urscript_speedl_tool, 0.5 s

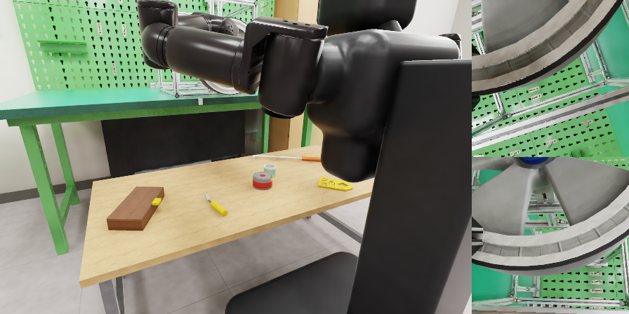R 101 -5 1188, -70 0 72, 72 0 70, 5. L -145 -104 1095, -43 -1 90, -84 -35 -41, 32. Camera 120, 0 33 94, 100 0 0

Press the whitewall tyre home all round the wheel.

speedl(in_tool([-0.001, 0.005, 0.014, 0.00, 0.00, 0.00]), a=5) # right
rq_move(247) # right
speedl(in_tool([0.000, -0.001, 0.016, 0.00, 0.00, 0.00]), a=5) # left
rq_move(219) # left
